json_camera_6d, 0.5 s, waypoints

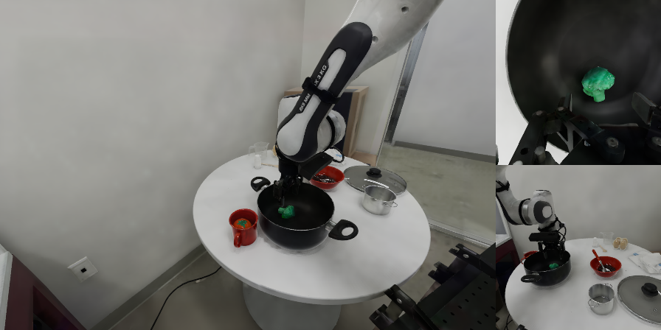R 140 119 645, 6 89 46, -71 36 -61, 78. Camera 501, -7 -88 -47
{"arm": {"position": [0.140, 0.119, 0.645], "rotation": [0.705, 0.289, -0.648, -0.707, 0.360, -0.608], "gripper": 0.078}}

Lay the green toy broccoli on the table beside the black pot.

{"arm": {"position": [0.146, 0.178, 0.670], "rotation": [0.822, 0.215, -0.527, -0.565, 0.419, -0.711], "gripper": 0.078}}
